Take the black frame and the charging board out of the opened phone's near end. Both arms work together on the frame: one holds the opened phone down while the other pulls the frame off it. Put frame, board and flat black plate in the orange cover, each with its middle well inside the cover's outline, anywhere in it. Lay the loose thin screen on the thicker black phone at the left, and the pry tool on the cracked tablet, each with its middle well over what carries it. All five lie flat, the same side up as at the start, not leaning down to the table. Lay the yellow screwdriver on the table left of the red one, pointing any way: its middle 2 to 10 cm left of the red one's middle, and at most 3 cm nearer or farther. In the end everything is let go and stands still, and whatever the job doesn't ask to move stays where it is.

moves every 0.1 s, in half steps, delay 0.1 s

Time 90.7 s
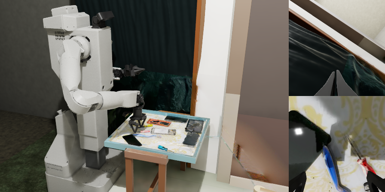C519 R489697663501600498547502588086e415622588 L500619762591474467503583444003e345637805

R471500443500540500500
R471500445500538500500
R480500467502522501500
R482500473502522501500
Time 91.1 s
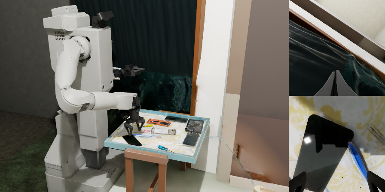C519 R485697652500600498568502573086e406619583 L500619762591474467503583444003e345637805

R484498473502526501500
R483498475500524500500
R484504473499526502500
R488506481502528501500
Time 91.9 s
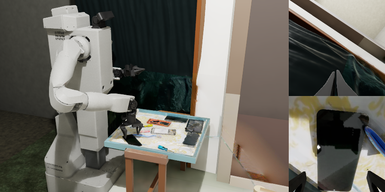C519 R481698645500600499587500550086e398617581 L500619762591474467503583444003e345637805

R496512505501508503500
R497512503
R500510506
R500506506
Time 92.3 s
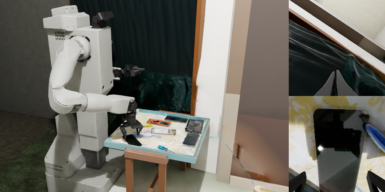C519 R481700644500600499589500546086e397619582 L500619762591474467503583444003e345637805

R499502504
hold
R501500504
hold
hold
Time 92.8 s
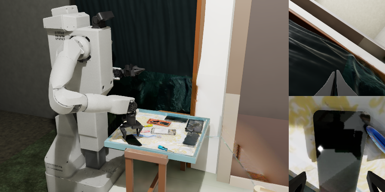C519 R480700645500600499589501546086e397619582 L500619762591474467503583444003e345637805

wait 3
R501502503
R501506503
R501510504500502500500
R501512504
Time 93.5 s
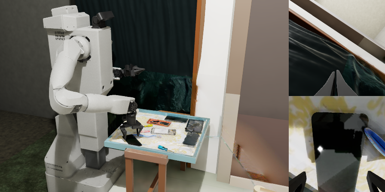C519 R481701645500600499589501545086e397620582 L500619762591474467503583444003e345637805

R501514504500504500500
R501514504
R499514502
R500514500
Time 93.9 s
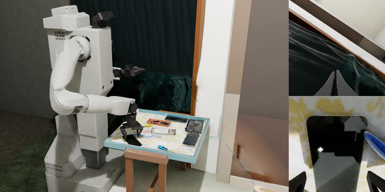C519 R481703646499600500590501544086e398621583 L500619762591474467503583444003e345637805

R501514498
R501516498
R500516500
R500514500
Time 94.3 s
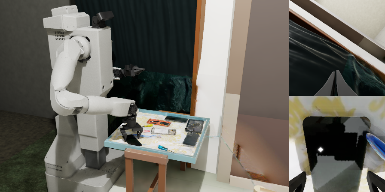C519 R481706646500600500590501543086e398622583 L500619762591474467503583444003e345637805

R500514500
R500518500
R500500500
hold
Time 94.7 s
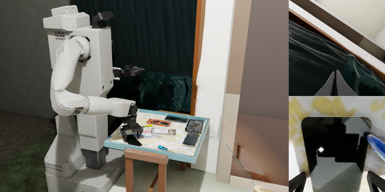C519 R481706646499600499590501543087e398622584 L500619762591474467503583444003e345637805

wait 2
R500500500500500500495
R500500500500500500495
R500500500500500500492
R500500500500500500492
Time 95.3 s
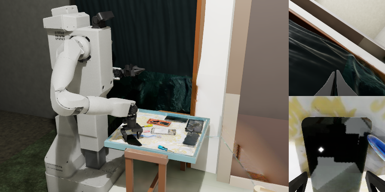C519 R481706646499600499590501543082e398622584 L500619762591474467503583444003e345637805

R500500500500500500492
R500500500500500500492
R502500501500500500492
R502500501500500500492
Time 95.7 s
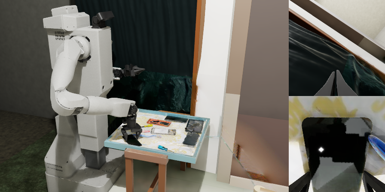C519 R481706646499600499590501543073e398622584 L500619762591474467503583444003e345637805

R502500501500500500495
R500500500500500500506
hold
hold
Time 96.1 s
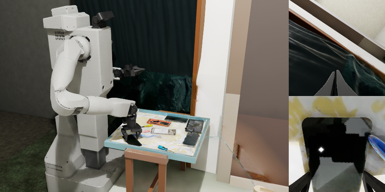C519 R481706646499600499590501543073e398622584 L500619762591474467503583444003e345637805

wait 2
R499496502500494500500
R494492504500490500500
R490492505500484500500
R487492502500482500500
R486488504499482502500
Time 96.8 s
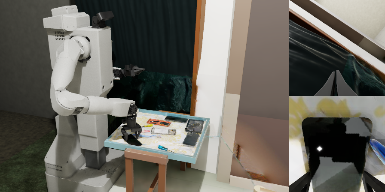C519 R480706647500600499587501550073e398622584 L500619762591474467503583444003e345637805

R485486501499486502500
R490482499499492502500
R498476495
R502464494
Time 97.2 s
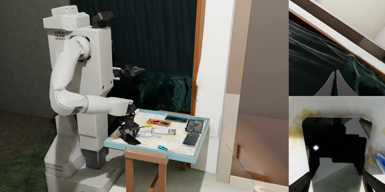C519 R477705649498600500582501557073e397621583 L500619762591474467503583444003e345637805

R505450498
R519454513498496499500
R533462526498490499500
R547478542498488499500
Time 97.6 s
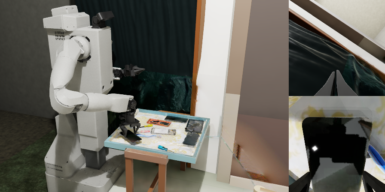C519 R479698650498600499581502558073e399620583 L500619762591474467503583444003e345637805

R557488556500486500500
R557494554500488500500
R558494552500490500500
R556494551498490499500
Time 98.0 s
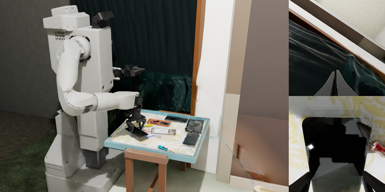C519 R489696660499600500576501565073e411624588 L500619762591474467503583444003e345637805

R558494552498488499500
R542494538500492500500
R542494536500492500500
R545494541497492501500
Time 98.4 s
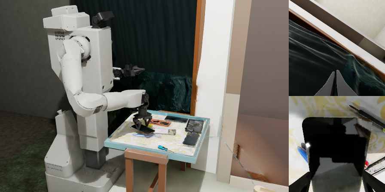C519 R498696670499600500572500570073e422628595 L500619762591474467503583444003e345637805

R556496545497490501500
R542492542500492500500
R540492542500492500500e557492526
R545494541498492499500e562488530
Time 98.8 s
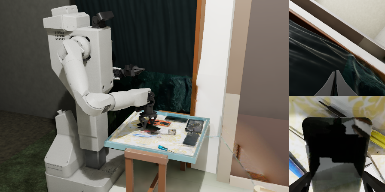C519 R506697678499600500568501573073e432630601 L500619762591474467503583444003e345637805

R561490545498490499500
R550484539501492498500
R545488541500492500500
R546496544499492502500
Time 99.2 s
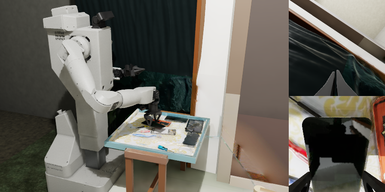C519 R515696686499600500563500577073e442629608 L500619762591474467503583444003e345637805

R556498545497492501500e562488547
R540490542498492499500e550482532
R543486541499492497500
R551488543500490500500
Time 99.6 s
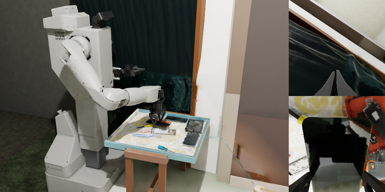C519 R523697694499600499559502581073e452628616 L500619762591474467503583444003e345637805

R557496548499490502500
R539492539500494500500
R538490543500492500500e541482540
R543492547500490500500e547480548
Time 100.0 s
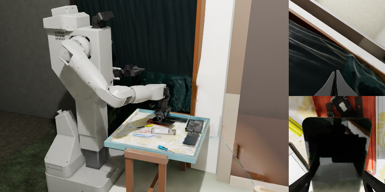C519 R532697703499600500555501584073e459627625 L500619762591474467503583444003e345637805

R561492545496490499500
R546486539499494497500
R542490544500492500500
R545494548500490500500
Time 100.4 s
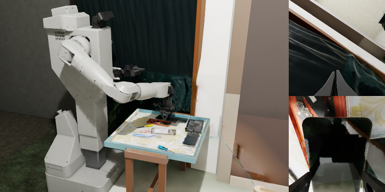C519 R540697711499600499549501587073e467625634 L500619762591474467503583444003e345637805

R558496546498492499500
R539490539498492499500
R534494537500490500500
R533500533500490500500
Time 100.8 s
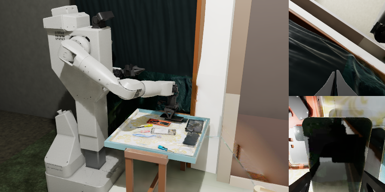C519 R549697719499600500544501590073e472624645 L500619762591474467503583444003e345637805

R538504526497492501500
R526512517497490501500
R516516516498488499500
R508516507498490499500
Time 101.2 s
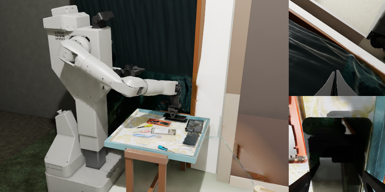C519 R554699724499600500538501593073e475623653 L500619762591474467503583444003e345637805

R503516499
R502514494
R502514494e491516507
R501512496498498499500e490518509
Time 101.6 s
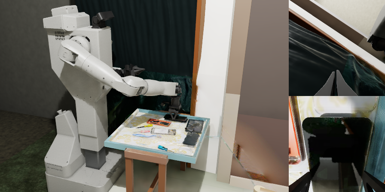C519 R556701724500600499535501594073e476623655 L500619762591474467503583444003e345637805

R496510501
R492512499
R497510497
R499504496
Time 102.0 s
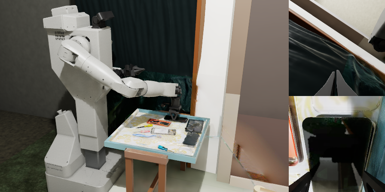C519 R556703724501600499534501594073e475625656 L500619762591474467503583444003e345637805

R499500496
R499500496
hold
R499498496
R499500497499500502514
R499500497499500502506
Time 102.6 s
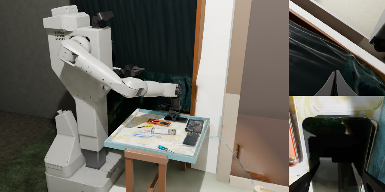C519 R556703724501600499534501594075e475625657 L500619762591474467503583444003e345637805

hold
hold
hold
hold
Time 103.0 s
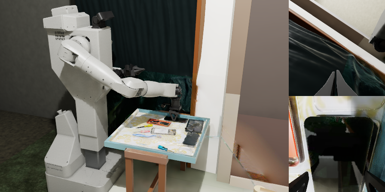C519 R556704724500600498534501594079e475625657 L500619762591474467503583444003e345637805

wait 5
R500492500
R500486500
R501468498
R501454498
R496446486
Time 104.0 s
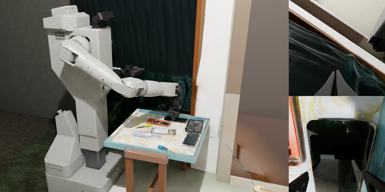C519 R555701725498600498533502594079e475625656 L500619762591474467503583444003e345637805

R498446463
R492454438499500497510
R489462424499502497510
R488474437500502500507
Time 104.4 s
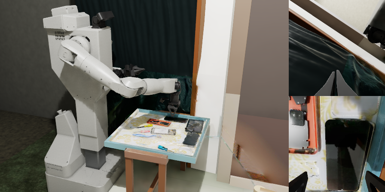C519 R553692719499600499532501595085e474623648 L500619762591474467503583444003e345637805

R488476437
R485470435
R483468441
R485468433e483468433
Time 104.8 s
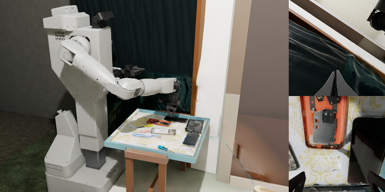C519 R549687708499600499533501594089e470621636 L500619762591474467503583444003e345637805

R485472427e483464433
R490470431
R496478456
R494482468
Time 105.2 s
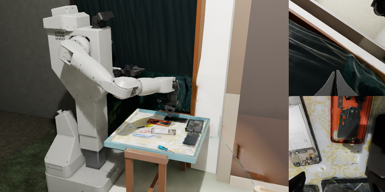C519 R547683695499600499534502594089e467616625 L500619762591474467503583444003e345637805

R490484473
R490484473e494474470
R495486471e495472471
R500484470
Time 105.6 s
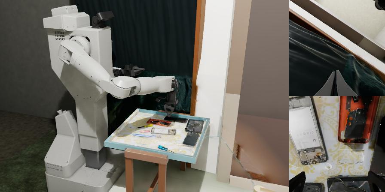C519 R545681692498600499533501594089e466614620 L500619762591474467503583444003e345637805

R498484480
R497492490
R497494490
R498492489
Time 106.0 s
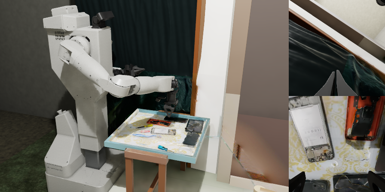C519 R545679688499600499534502594089e465611617 L500619762591474467503583444003e345637805

R497490484
R498490487
R499492491e501484490
R501496496e502486494
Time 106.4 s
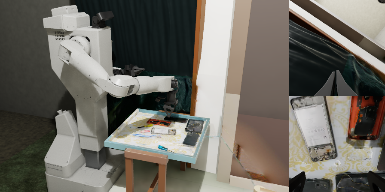C519 R544678686499600499534502594089e464611616 L500619762591474467503583444003e345637805

R503494499
R503496499
hold
L500500500500500500540
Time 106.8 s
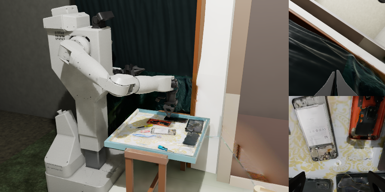C519 R544678686499600498534502594089e464610615 L500619762591474467503583444003e345637805

L500500500500500500540
L500500500500500500540
L500500500500500500540
L500500500500500500540
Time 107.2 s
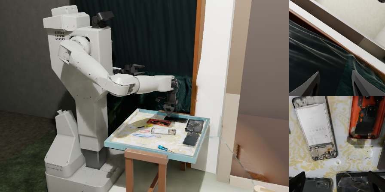C519 R544678686499600499534502594089e464609615 L500619762591474467503583444054e345637805

L500500500500500500529
L500500500500500500513
hold
hold
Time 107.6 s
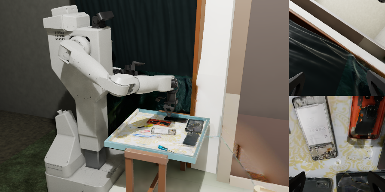C519 R544678686499600499534502594089e464609615 L500619762591474467503583444089e345637805

hold
hold
hold
hold
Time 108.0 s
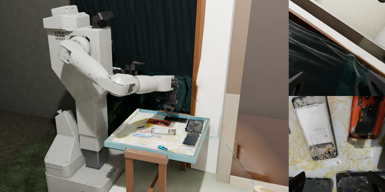C519 R544678686499600499534502594089e464609615 L500619762591474467503583444089e345637805

hold
hold
hold
hold
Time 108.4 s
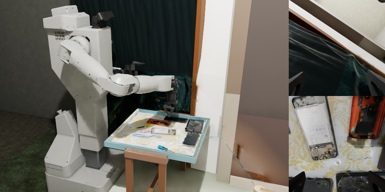C519 R544678686499600499534502594089e464609615 L500619762591474467503583444089e345637805

hold
hold
hold
hold
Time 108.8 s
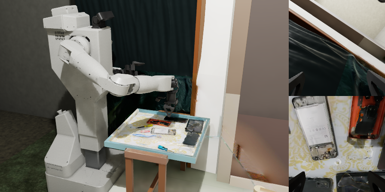C519 R544678686499600499534502594089e464609615 L500619762591474467503583444089e345637805

done
